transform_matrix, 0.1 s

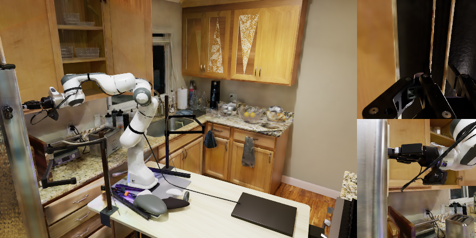R 380 478 615, 30 95 0, -95 30 1, 26. Camera -994 1187 959, 46 -83 -31, -88 -48 0
matrix: -0.009 -0.954 0.298 0.380 0.000 0.298 0.954 0.478 -1.000 0.009 -0.003 0.615; gripper: 0.026

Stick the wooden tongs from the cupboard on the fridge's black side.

matrix: -0.008 -0.953 0.303 0.378 -0.022 0.303 0.953 0.483 -1.000 0.001 -0.023 0.610; gripper: 0.000
